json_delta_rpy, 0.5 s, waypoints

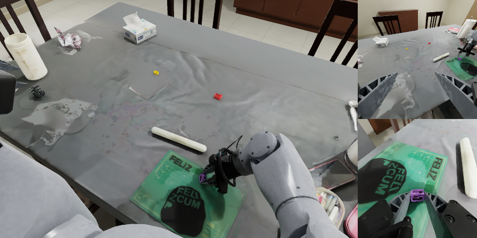R 370 -125 16, -22 60 -77, 94 35 0, 27. L 254 398 311, 75 -31 -59, -40 -92 -2, 83. Camera 26 -221 714, 58 31 -76, 48 -88 0

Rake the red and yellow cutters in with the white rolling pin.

{"right": {"position": {"x": -0.2, "y": 0.2, "z": -0.2}, "rotation": {"roll": 0.1, "pitch": 0.0, "yaw": -0.1}, "grip": 0.50}}
